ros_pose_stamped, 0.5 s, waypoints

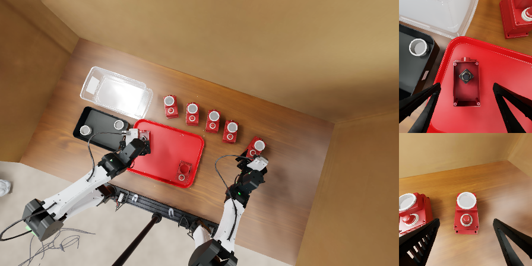R 428 -393 112, 78 -24 -57, -29 -96 0, 93. L 305 178 89, 45 18 -87, 35 -94 -1, 92. Camera 365 -132 944, 10 4 -99, 34 -94 0
right_pose: {position: {x: 0.4280, y: -0.3934, z: 0.1116}, orientation: {x: 0.877, y: -0.132, z: 0.457, w: 0.067}}
right_gripper: {position: 0.0926}
left_pose: {position: {x: 0.3052, y: 0.1782, z: 0.0894}, orientation: {x: -0.953, y: -0.173, z: -0.246, w: 0.048}}
left_gripper: {position: 0.0925}

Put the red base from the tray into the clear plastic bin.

right_pose: {position: {x: 0.4281, y: -0.3932, z: 0.1116}, orientation: {x: 0.877, y: -0.131, z: 0.456, w: 0.068}}
right_gripper: {position: 0.0932}
left_pose: {position: {x: 0.3078, y: 0.1839, z: 0.0328}, orientation: {x: -0.946, y: -0.193, z: -0.255, w: 0.060}}
left_gripper: {position: 0.0929}
